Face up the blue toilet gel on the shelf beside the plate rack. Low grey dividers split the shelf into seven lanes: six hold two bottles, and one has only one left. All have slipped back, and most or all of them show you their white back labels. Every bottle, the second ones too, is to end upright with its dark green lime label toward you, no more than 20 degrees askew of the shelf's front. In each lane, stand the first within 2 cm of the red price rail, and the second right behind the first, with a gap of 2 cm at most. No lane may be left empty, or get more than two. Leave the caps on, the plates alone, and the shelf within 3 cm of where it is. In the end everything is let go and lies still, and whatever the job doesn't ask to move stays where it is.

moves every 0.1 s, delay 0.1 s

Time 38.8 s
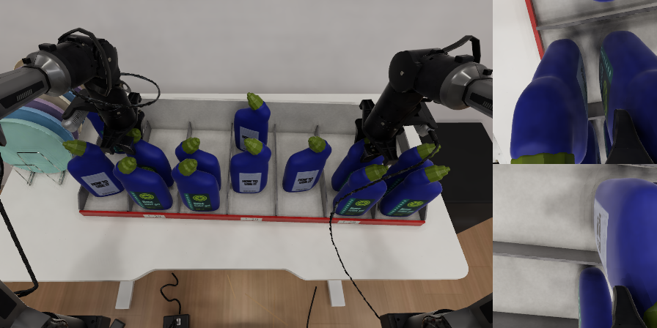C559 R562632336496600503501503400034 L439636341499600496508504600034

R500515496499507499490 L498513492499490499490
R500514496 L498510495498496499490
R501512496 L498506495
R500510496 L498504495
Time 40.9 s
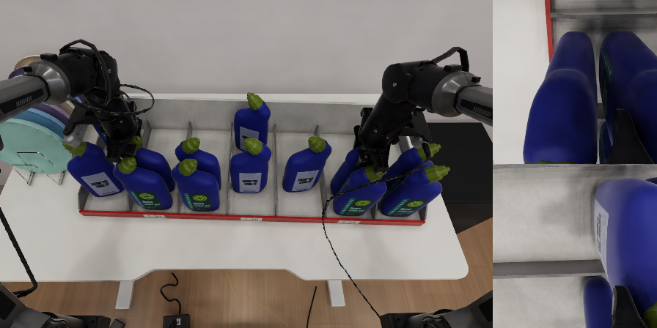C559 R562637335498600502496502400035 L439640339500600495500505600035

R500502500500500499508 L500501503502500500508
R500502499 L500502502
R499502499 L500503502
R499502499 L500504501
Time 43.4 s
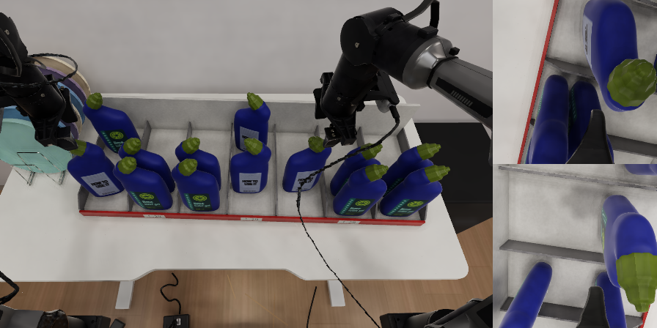C559 R539618339494599509511510401060 L414620338499600504470496595060

hold
hold
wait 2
R500510500499500500500 L500510501499501500500
R500520500497500499500 L500520501498501500500
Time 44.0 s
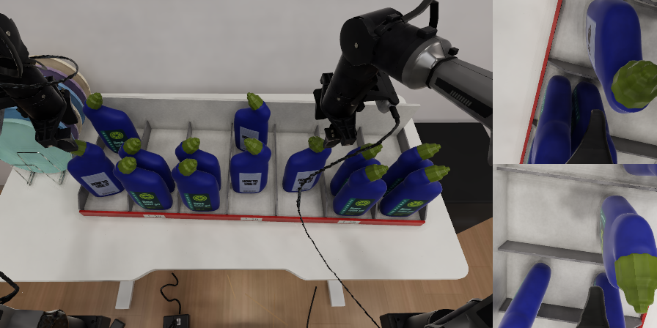C559 R539618339495599509511510401060 L414621337499600503470497595060

R500537500494500498500 L500535501497501500500
R500550499492500497500 L500545503497501500500
R500549500494500498500 L500543505
R499543500 L500537505
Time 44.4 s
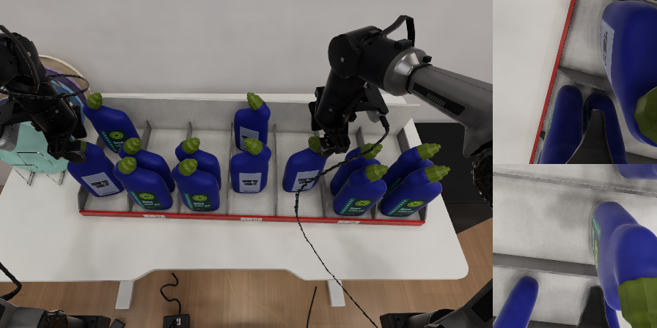C559 R539630338498600501512501401060 L414634336500600496470504595060

R499528500500500500495 L500523505503501500495
R499517500501500501495 L500512505503501500495
R500508500501500501460 L499504505502501500460
R500505499500500500460 L499501504502501500460
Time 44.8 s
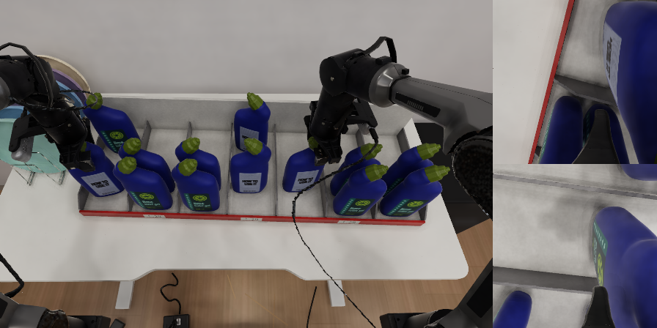C559 R539637339498600502512502401042 L414640337500600497471503596041

R500504499500500500460 L499500503502501500460
R500504499500500500467 L499500503502501500465
R500504499500500500467 L500501503502501500466
R500503498500500500467 L500500502501501500466
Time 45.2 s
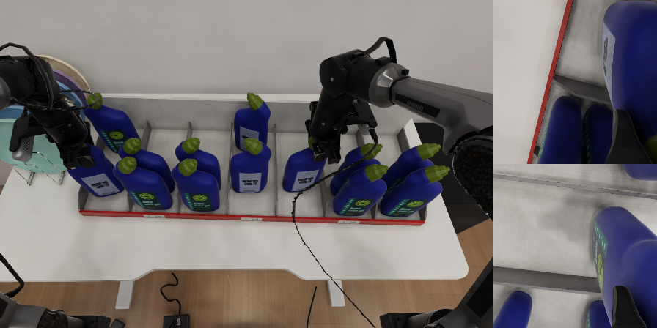C559 R539637339498600502512502401034 L414640337500600497471503596035

R500496497 L500493502
R500488497 L501485503
R500486496 L502483502
R500484495 L503481503
R500484495 L503482504
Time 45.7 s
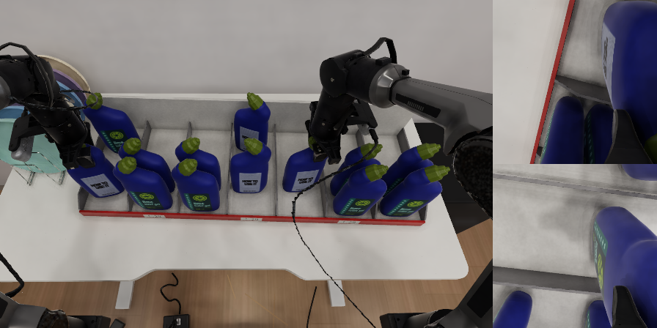C559 R539637339498600501512502401034 L414640336500600495471504596035

R500485496 L502484505504500500490
R499485498 L502485506504500500490
R499485499 L502485506504500500490
R498485499 L502485506504499500490
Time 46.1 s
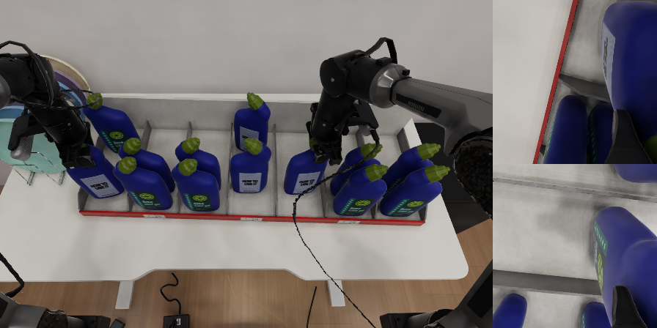C559 R539637338499600500512500401034 L415639336500600495472505596035

R498485499 L501485506504499500490
R498486501 L501486505504500500490
R498489503503500502490 L501490504
R498493504503501502490 L501495502
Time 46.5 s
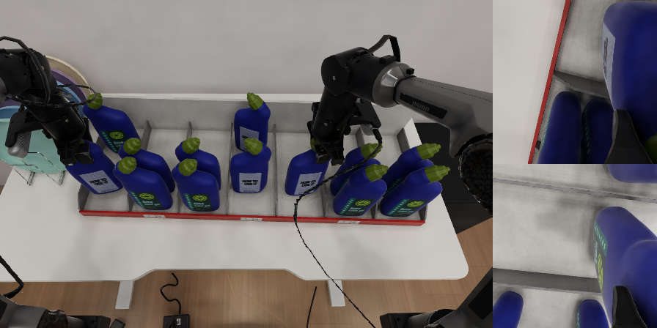C559 R539634336499600500512500401034 L415636337500600499472501596035

R498496504
R498499504
R499500503
R499500503
R499500503
R498499502501494500490 L500501499499506501490
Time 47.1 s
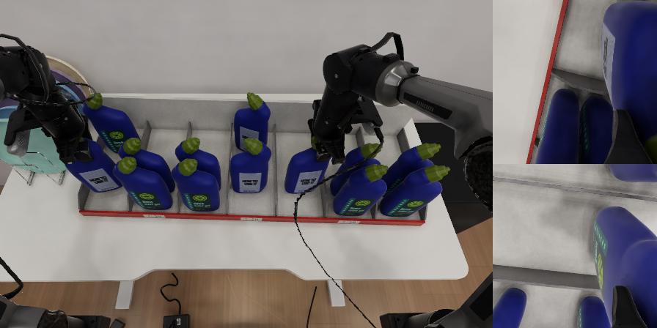C559 R539633337498600501512501401034 L415636337500600499472501596035

R498499501500489500490 L501501498498512501490
R498499500500472500490 L501502495497532502490
R497499500501457499490 L500502493497548503490
R495500498501444499490 L498502489497562503490
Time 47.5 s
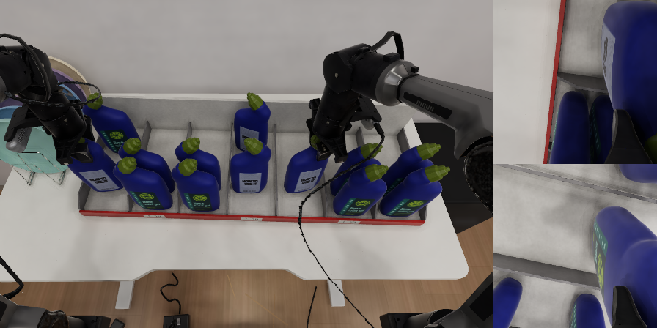C559 R539633337497600501534502406034 L416636337500600497498503600035

R494500496501438499490 L495503486497570504490
R493501493501435498490 L492503485498573504490
R493502489500434498490 L490503486499575504490
R492503487499434498490 L488503490500575504490
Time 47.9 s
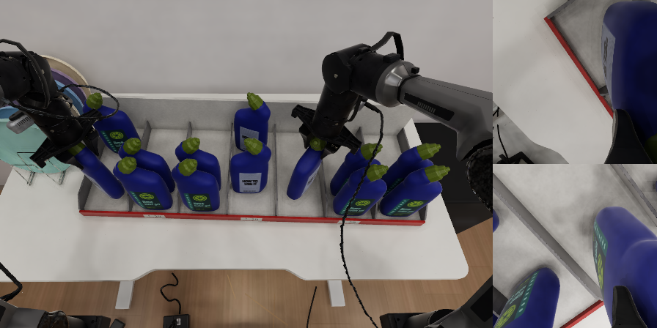C559 R538632337497600500586503449034 L416635331497600496570505572035

R492503486499434498490 L487503493501575504490
R491503485500434498490 L486503496501574503490
R491503484500434498490 L485503498501574503490
R491503483500434498490 L486502499501574503490
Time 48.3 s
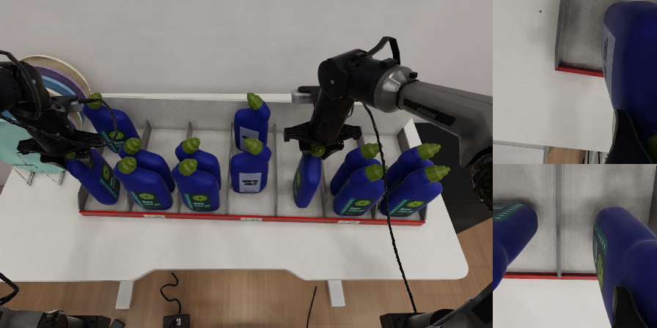C559 R536632334498600498598502519034 L412636328496600499600504496035

R492502482499434498490 L487502499502574503490
R493502481499433498490 L490502499501574502490
R494503481499433498490 L492503499501573502490
R496503481499437498490 L495503500501569501490
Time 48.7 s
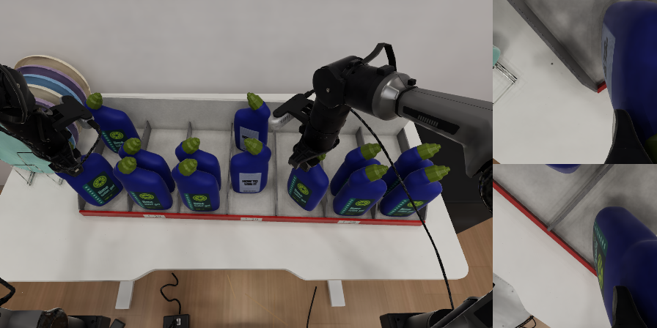C559 R534632330501600497560502580034 L408635327497600503564504423035

R497503482500441499490 L496503500501566501490
R498505486500456499490 L498504500501549500490
R498507489499469499490 L499506500501533500490
R499510492499483499490 L499510499500516500490
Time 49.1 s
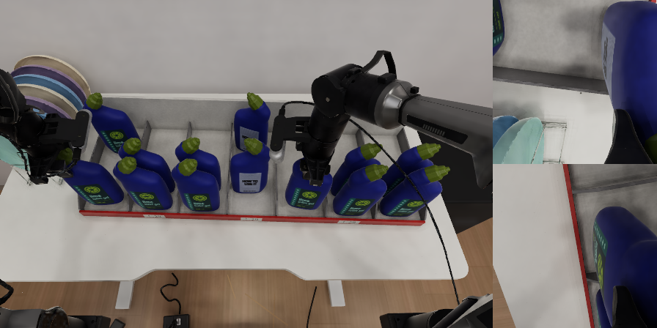C559 R532633327502600498511502599034 L407636327501600504507504400035

R499513494499492500490 L499514499500506500490
R500512495499496500490 L499512498
R500509496 L499510498
R500506496 L499509499
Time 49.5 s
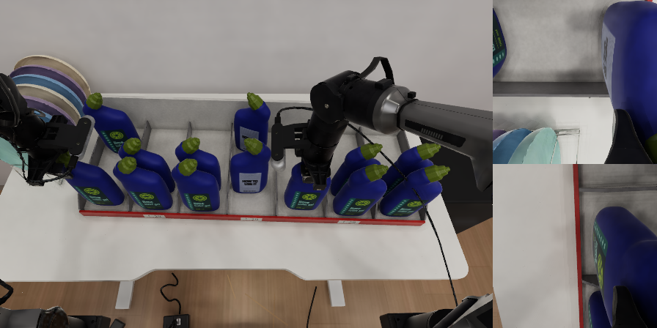C559 R532634326502600499505501600034 L407637327500600505501505400035

R500506495498498499490 L499508499
R501506495498498499490 L499508499
R501506495498498499490 L499506499
R501505496 L500504499
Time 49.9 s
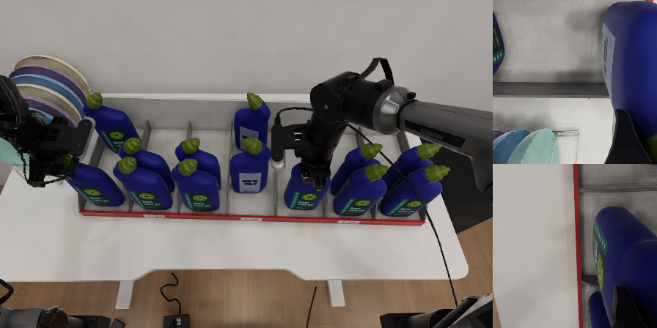C559 R532635326502600498504501600034 L407638327501600505501505400035

R500504497
R499503498
R500502499
hold
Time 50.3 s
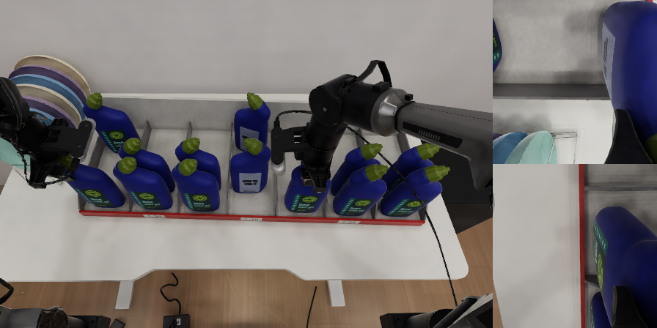C559 R532636325502600497503503600034 L407639327501600505502505400035

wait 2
R500503500 L499502500
R499506500 L499505500
R499505500499501500517 L499504500500500499517
R499503500500500500517 L499502500501501499517
R499501500500500500514 L500500500501501500514
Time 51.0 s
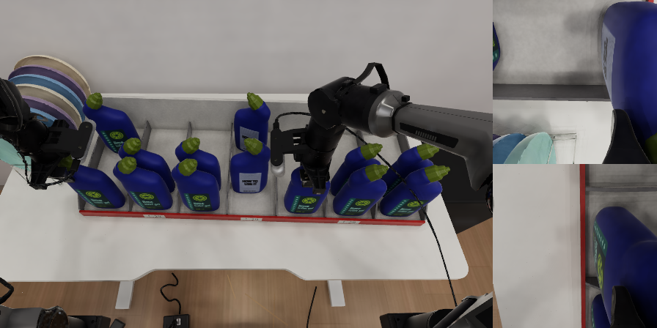C559 R532637325502600497503503600048 L406640327502600505502505400050

hold
L500503498
L500503497
L500503497
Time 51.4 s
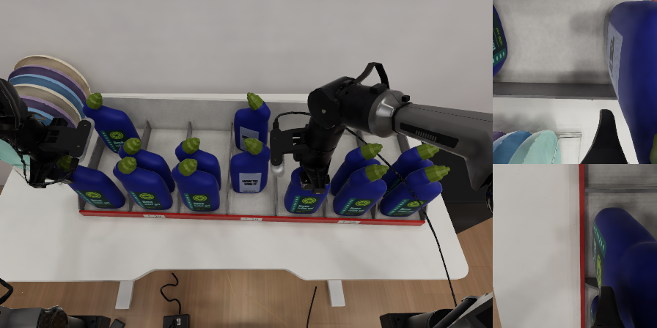C559 R532637325502600498503502600049 L406639328502600507502507400050

R501494499 L501496496
R501487498499501500500 L501488495497500500500
R501470498499501500506 L500470496498500500506
R502456497498501499506 L499455497498500500506
R503453496500502500509 L499452498499500500508
R503457496501504501506 L499455497499500500506
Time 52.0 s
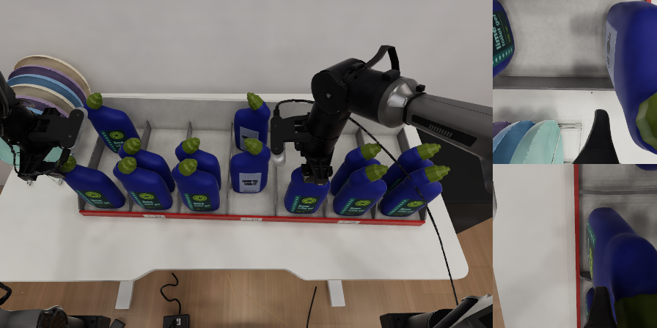C559 R531625327501600499503501600057 L406628328502600507501507400058

R499471497501519502500 L500469502499499500500
R495483500500535503500 L501480507499498500500
R489491504499554504500 L502489518501496501500
R484494507498565505500 L503494526501496501500
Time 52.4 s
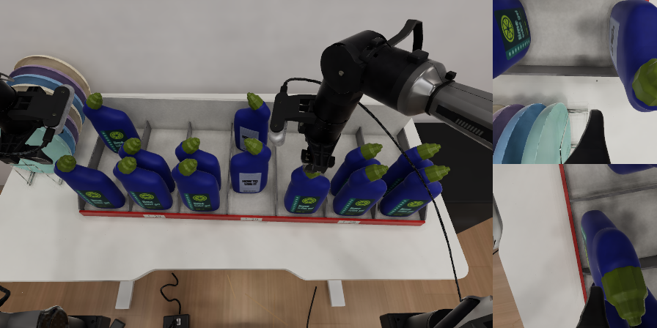C559 R529616327497600502533499594060 L406619331502600509503509400061

R480496510497572507500 L504497533502496501500
R479500511497574507500 L503498536502496501500
R479502512496574508500 L503498537503496501500
R478503513496574508500 L503499537503496501500
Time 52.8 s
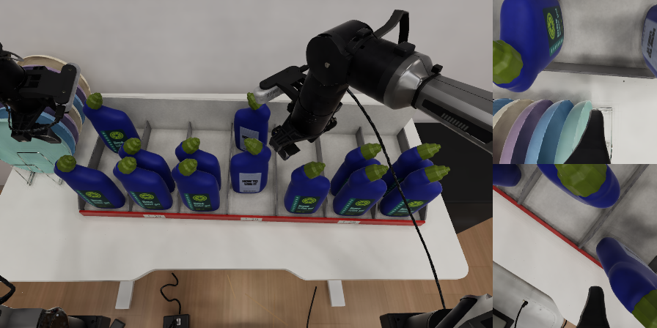C559 R522615330491599505591506541060 L408617344501599514507514401061

R479504514495574508500 L503500537503496501500
R479504514495574509500 L503501538503495501500
R480505514494574509500 L503503538503495501500
R481506514494574510500 L504503538503495501500
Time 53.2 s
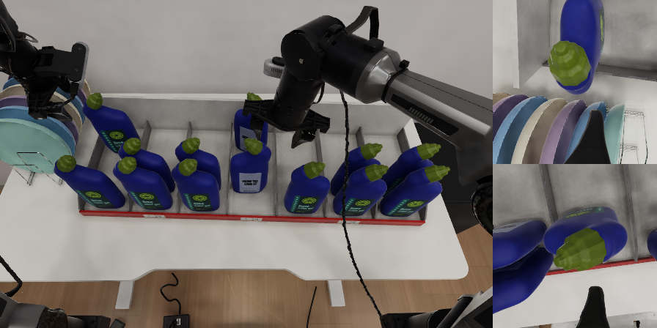C559 R513615333486599510591517461060 L409617357500598520512519403061

R484507512493572510500 L503504533502496501500
R486507511493569510500 L503504528502496501500
R492507508494553507500 L502503519501497500500
R496506505496538504500 L501503512
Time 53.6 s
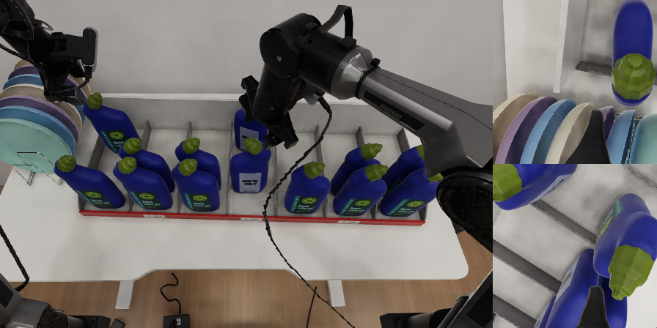C559 R506616336484598515536520409060 L410618367499597524516523404061

R501506503497520501500 L500502505
R503505502498510499500 L500502501
R504505501499504498500 L500502499
R504505501499502497500 L500502499
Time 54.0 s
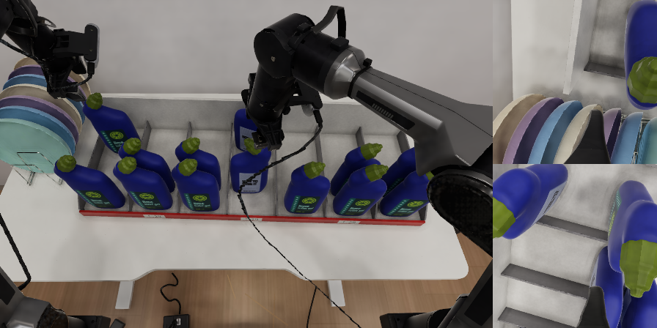C559 R505616337484597516520519404060 L409618369499597524516524404061

R504505501499501497500 L500502499
R504505500499501497500 L501502500
R504504500 L501502500
R503503499
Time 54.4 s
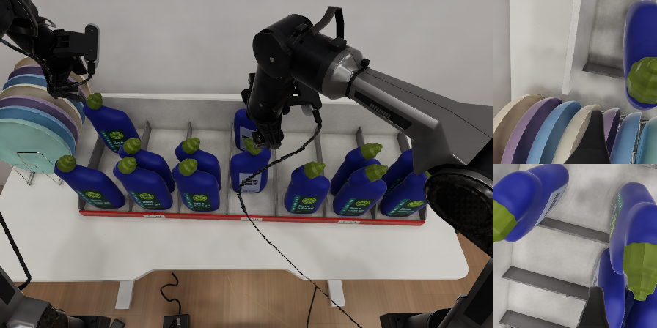C559 R505616337485598516519519404060 L410618369499597523517523404061

R502502499
hold
hold
hold
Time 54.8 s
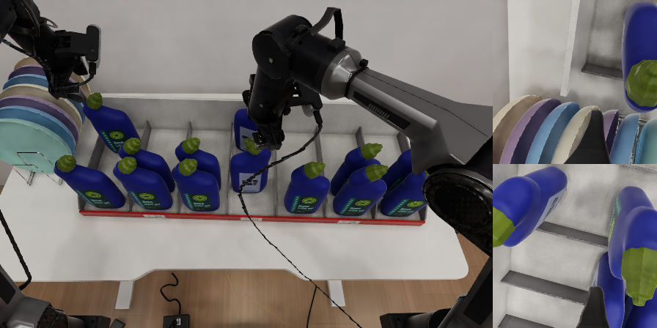C559 R505617337486598516519518404060 L410619369499597523517523404061

hold
R500507500499500499500 L500510500498500500500
R500513499497500498500 L499521500495499500500
R500528499494500496500 L499537501492499500500
R500539498492500494500 L499548501489499499500
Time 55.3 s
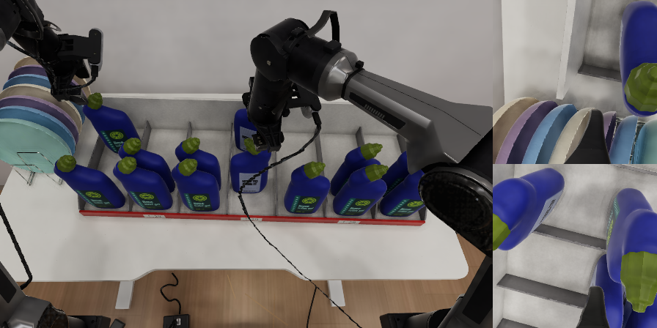C559 R505621337489598513520515403060 L410624368499598518517518403061

R500542498492500494500 L500546501490500499500
R500539499493500494500 L500539501492500499500
R500530500495500496500 L499523501495500500495
R499523501496500497500 L499512502498500500495
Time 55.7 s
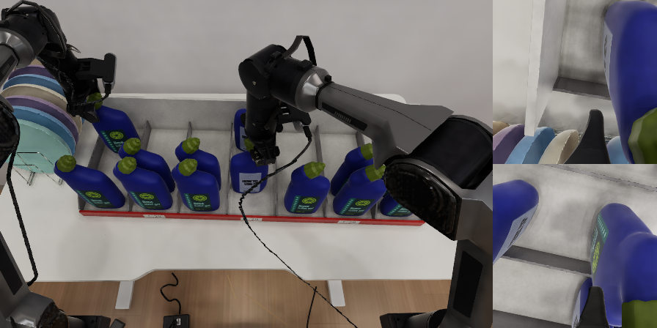C559 R506635336497600504521504402060 L410638368500600507517507402059

R499512502498500499496 L500503498499500500483
R498505502 L501500493499500500486
R499500502501500501460 L501500493499500500460
R499499502501500501460 L500499495500500500460
